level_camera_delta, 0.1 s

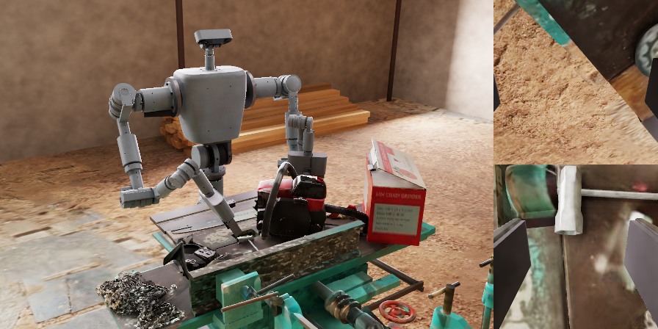R -49 819 1577, 44 87 23, 46 0 -89, 56. L 245 813 1894, -1 100 8, -99 -2 12, 88. Camera 891, 0 34 94, 100 0 0

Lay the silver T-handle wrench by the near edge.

R504499509501499497499 L496500500500500500501
